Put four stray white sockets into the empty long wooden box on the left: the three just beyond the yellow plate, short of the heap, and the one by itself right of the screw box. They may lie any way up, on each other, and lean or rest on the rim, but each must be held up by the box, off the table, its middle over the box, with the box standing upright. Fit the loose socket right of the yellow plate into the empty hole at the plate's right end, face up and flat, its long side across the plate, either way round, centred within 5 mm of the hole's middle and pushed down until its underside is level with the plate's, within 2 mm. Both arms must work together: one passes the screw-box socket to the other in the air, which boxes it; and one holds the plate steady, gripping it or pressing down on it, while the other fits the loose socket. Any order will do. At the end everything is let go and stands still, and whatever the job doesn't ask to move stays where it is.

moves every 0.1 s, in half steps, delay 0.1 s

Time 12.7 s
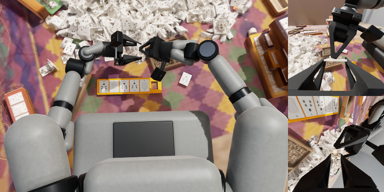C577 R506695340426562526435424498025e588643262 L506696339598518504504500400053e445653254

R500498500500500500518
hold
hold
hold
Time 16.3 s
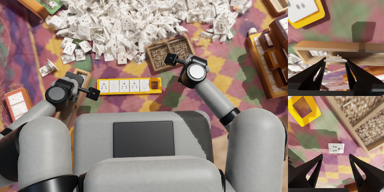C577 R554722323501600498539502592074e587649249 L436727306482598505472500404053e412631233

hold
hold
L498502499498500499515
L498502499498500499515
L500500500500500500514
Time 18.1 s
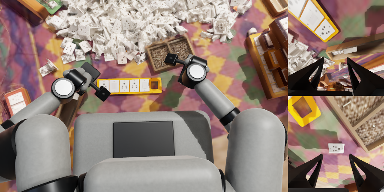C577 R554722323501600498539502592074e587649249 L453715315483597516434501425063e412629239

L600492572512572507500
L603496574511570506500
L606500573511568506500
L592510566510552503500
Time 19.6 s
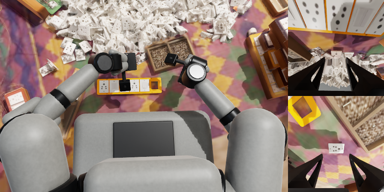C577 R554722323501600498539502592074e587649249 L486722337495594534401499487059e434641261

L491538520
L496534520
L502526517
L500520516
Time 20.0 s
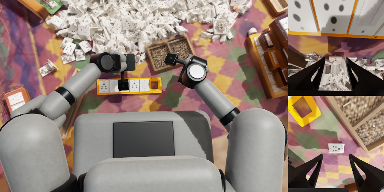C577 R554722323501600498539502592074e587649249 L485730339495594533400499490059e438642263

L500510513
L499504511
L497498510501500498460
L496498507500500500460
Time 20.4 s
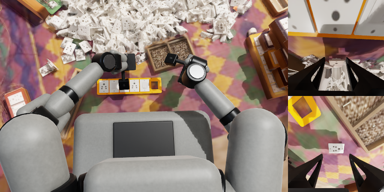C577 R554722323501600498539502592074e587649249 L486732341496594533400499491052e440643264

L493498505500500500460
L495498502500500500465
L495498502500500500465
L494498503500500500465
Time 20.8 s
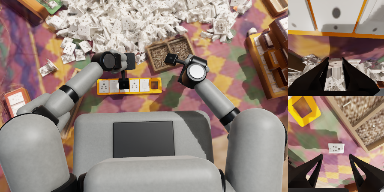C577 R554722323501600498539502592074e587649249 L486732341497594533400500491036e440642265

L496498503
hold
hold
hold
L502492483
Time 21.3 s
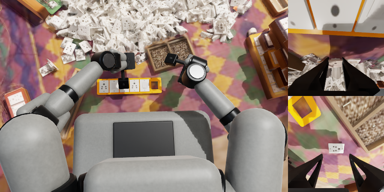C577 R554722323501600498539502592074e587649249 L486732342497594533400500491036e439642264

L503486465
L500464462
L495452463
L479442459492488498490
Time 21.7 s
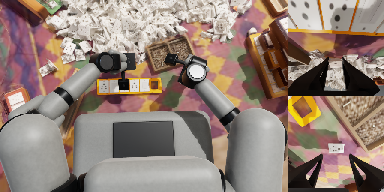C577 R554722323501600498539502592074e587649249 L487725338498594534400501492036e435641261

L463442450486476492490
L430458432475460484490
L406476417468448480490
L393494403461442479490
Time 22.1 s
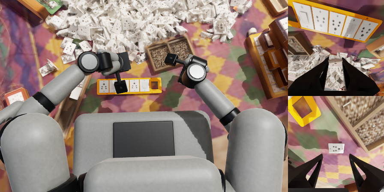C577 R554722323501600498539502592074e587649249 L480713329503597523404510472036e423635254

L399500400461442476490
L398500404461442476490e437436436
L401496405463444476490e443424446
L406498404463444476490
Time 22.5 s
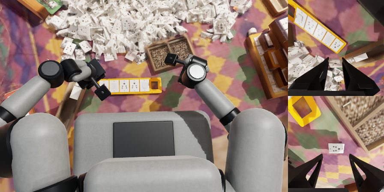C577 R554722323501600498539502592074e587649249 L461711312517599502426514434036e410623243

L407500402461444476490
L409506416466448479490
L410514431470454484490
L434532446477468488490
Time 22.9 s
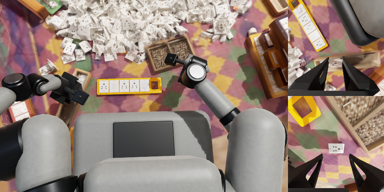C577 R554722323501600498539502592074e587649249 L445710296536593489457506410036e403608238

L459544462485478490490
L482552479492488493490
L501550494497496496490
L504542500
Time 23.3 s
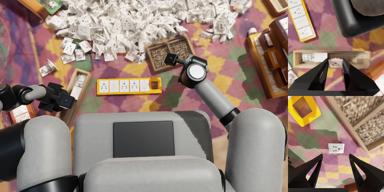C577 R554722323501600498539502592074e587649249 L436718290542590487470500405036e403609237

L501538494
L499524493
L502510492
L502504492
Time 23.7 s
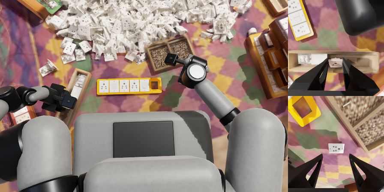C577 R554722323501600498539502592074e587649249 L436723291542590487470501405036e405616236

L499502493
L499502493
L500502496
L500502496
L500502496
hold
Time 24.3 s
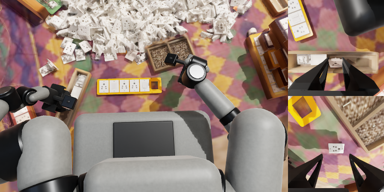C577 R554722323501600498539502592074e587649249 L436723290542590486470500405036e405616236

hold
hold
hold
L500500500500500500515
L500500500500500500515
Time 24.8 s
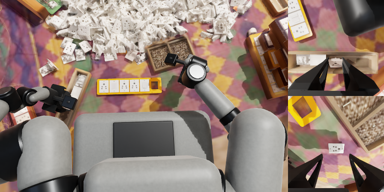C577 R554722323501600498539502592074e587649249 L436723290542589486470500405036e405616236

L500500500500500500514
hold
hold
hold
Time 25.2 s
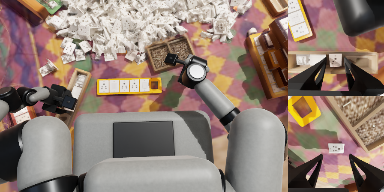C577 R554722323501600498539502592074e587649249 L436723290542589486470500405049e405616236

hold
L500480500
L502458501
L518450517509516505500
L527458535518528510500
L553472554528546515500
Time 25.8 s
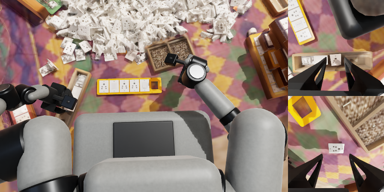C577 R554722323501600498539502592074e587649249 L438717291540591485462501407049e404612236

L569484562533556518500
L584492571537560516500
L584492575539562516500
L586492576539564516500
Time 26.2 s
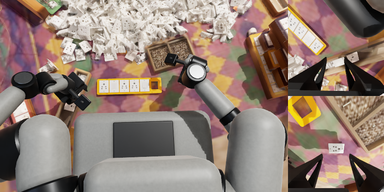C577 R554722323501600498539502592074e587649249 L449716301522597493429511431049e407619239

L591490576537564516500
L591494572535564515500
L588494573537564516500
L585494573537564516505
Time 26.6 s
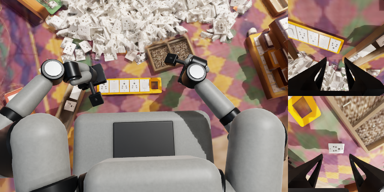C577 R554722323501600498539502592074e587649249 L464716316509599511404512473049e415631244

L591492572537564516505
L592494573535562515500
L592498573534560514500
L586508565527548510500e554508559
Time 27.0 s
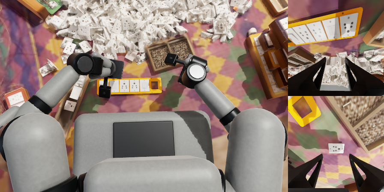C577 R554722323501600498539502592074e587649249 L479716330505594532402499519053e426638254

L578514558521538507500
L559518543511520501500
L545514531504506497500
L528506515e513486527
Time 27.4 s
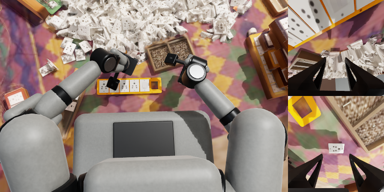C577 R554722323501600498539502592074e587649249 L490721339507591541408490539053e435640263

L518500505e499482518
L505494503
L499496506
L500498504
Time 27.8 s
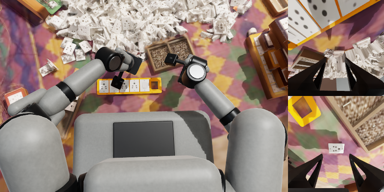C577 R554722323501600498539502592074e587649249 L494721339509591540409492540053e437638266

L503498504
hold
hold
hold
